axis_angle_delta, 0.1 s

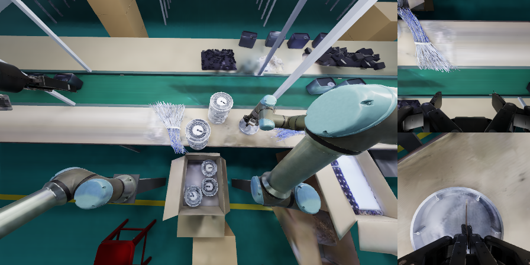R 484 -394 32, 0 0 -100, 52 85 0, 3. L 377 520 534, 48 0 -88, 0 100 0, 88. Camera 83 4 869, 36 0 -93, 2 -100 0

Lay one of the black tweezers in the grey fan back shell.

right position: -0.1 0.1 -1.2; rotation: -0.09 0.85 0.52 0.2; gripper: 0.0
left position: 0.0 0.0 0.0
